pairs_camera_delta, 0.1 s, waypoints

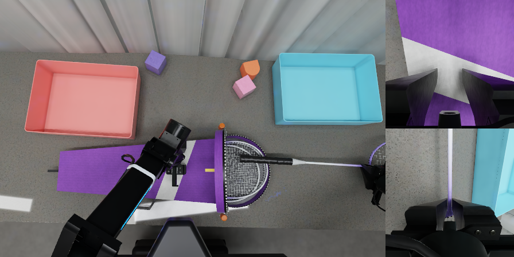R 550 124 800, -8 -37 93, 2 -93 -37, 8. L -35 95 802, 21 17 96, -1 98 -18, 31. Camera 897, 3 -17 -98

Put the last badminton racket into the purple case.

R: position x=+0 y=+10 z=-1 rotation rx=+1.6 ry=+1.4 rz=-2.6 grip=-8 | L: position x=+1 y=+0 z=+11 rotation rx=+1.0 ry=+0.2 rz=+0.4 grip=+1
